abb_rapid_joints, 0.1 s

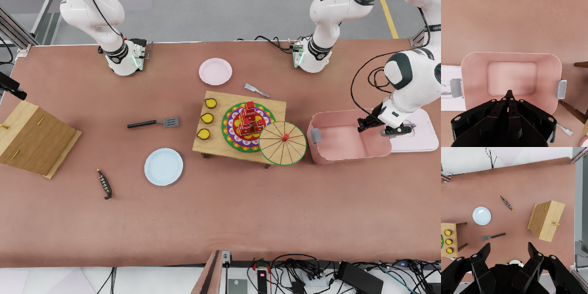R joints 1 -5 -8 -91 1 85 0, 515 -578 514, 0 3 -100, -12 -99 -3, 89. L joints 9 -2 1 -136 -5 133 8, 484 601 192, 0 -8 -100, 9 -99 8, 1. Camera 869 35 1046, -34 -2 -94, 0 100 -2
T_ROB_R: MoveAbsJ [0.9,-5.1,-7.7,-90.9,1.3,85.4,0.4], vmax, fine, tool0;
T_ROB_R: g_MoveTo 89.0;
T_ROB_L: MoveAbsJ [8.9,-2.0,1.3,-136.0,-5.4,133.3,8.5], vmax, fine, tool0;
T_ROB_L: g_MoveTo 0.5;

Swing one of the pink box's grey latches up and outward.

T_ROB_L: MoveAbsJ [8.1,-0.9,1.8,-136.4,-22.1,131.6,20.1], vmax, fine, tool0;
T_ROB_L: g_MoveTo 0.0;
